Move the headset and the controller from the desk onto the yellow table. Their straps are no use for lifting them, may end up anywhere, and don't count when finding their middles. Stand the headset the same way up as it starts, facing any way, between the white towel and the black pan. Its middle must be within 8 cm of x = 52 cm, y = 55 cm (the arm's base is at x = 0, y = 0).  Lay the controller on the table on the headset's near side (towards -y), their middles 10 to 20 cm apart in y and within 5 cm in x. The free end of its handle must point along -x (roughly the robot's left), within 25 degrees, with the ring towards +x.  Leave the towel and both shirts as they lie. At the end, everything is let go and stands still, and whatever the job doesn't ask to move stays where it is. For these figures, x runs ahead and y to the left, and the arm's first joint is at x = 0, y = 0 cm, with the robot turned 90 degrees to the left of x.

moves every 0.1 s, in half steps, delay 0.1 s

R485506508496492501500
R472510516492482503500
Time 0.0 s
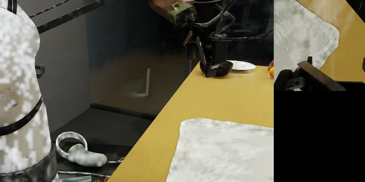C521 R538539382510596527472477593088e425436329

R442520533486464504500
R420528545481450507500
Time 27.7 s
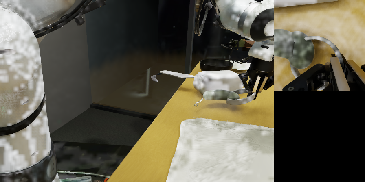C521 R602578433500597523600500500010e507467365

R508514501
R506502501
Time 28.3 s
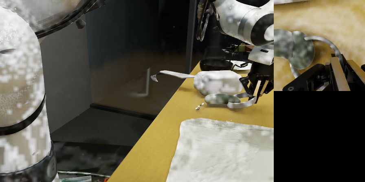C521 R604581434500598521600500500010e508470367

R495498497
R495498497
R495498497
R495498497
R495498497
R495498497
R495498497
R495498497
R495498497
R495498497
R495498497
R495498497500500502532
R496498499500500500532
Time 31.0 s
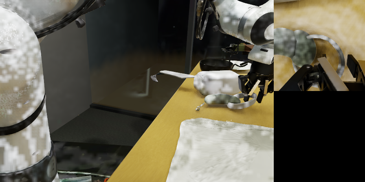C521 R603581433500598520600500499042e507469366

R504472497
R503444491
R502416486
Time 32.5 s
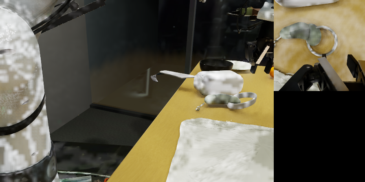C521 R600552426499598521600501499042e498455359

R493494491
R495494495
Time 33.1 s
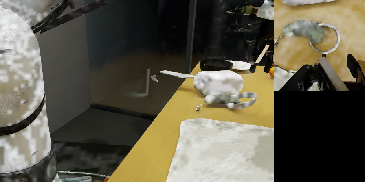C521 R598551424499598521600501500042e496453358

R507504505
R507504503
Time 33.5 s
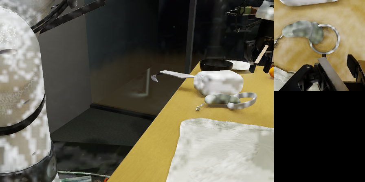C521 R599551425500598521600501500042e496453359

R504502501
R502502502
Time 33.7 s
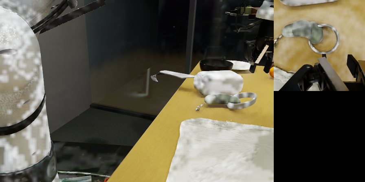C521 R599551425500598521600500500042e496453359

R502502502
hold
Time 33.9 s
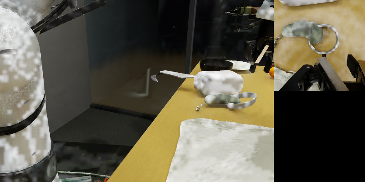C521 R599551425500598521600500500042e496453359

hold
hold
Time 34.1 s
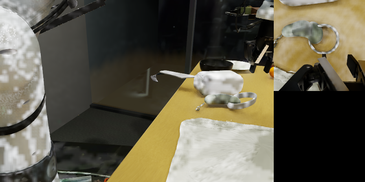C521 R599551425500598521600500500042e496453359

hold
hold
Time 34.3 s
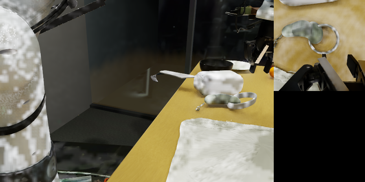C521 R599551425500598521600500500042e496453359

hold
hold
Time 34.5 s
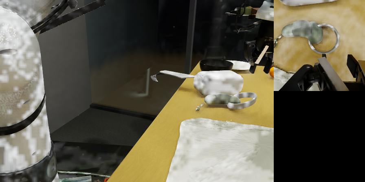C521 R599551425500598521600500500042e496454359

hold
hold
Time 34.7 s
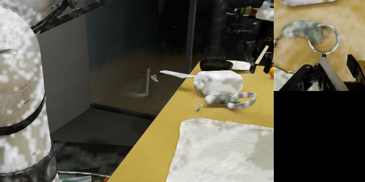C521 R599552425500598521600500500042e496454359

done
